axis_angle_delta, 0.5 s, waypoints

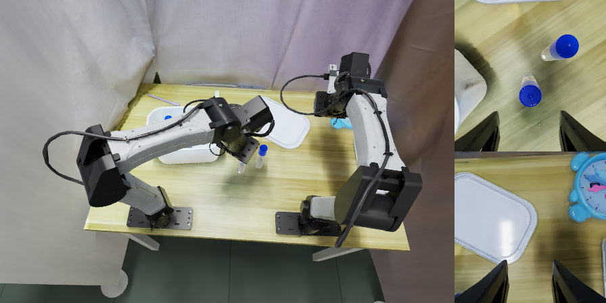R 312 -260 196, 48 -2 -88, -5 -100 0, 41. L 170 -9 172, 26 -20 -95, -55 -83 2, 53. Camera -187 26 833, 47 1 -88, 4 -100 2

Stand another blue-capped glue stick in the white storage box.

right position: -0.1 0.0 -0.1; rotation: -0.67 0.44 0.59 0.4; gripper: 4.1
left position: -0.4 0.0 -1.8; rotation: 0.82 0.48 -0.30 2.0; gripper: 5.4
